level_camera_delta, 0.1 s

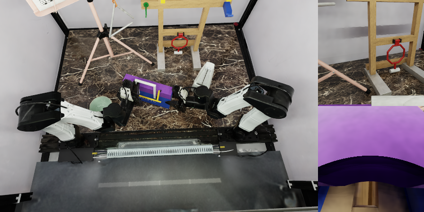R 43 789 368, -91 30 29, 32 4 95, 41. L -105 673 390, 32 -4 95, 95 0 -32, 11. Camera 878, -1 92 38, 100 1 0

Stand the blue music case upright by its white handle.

R501505501503501498459 L501510497498501501489
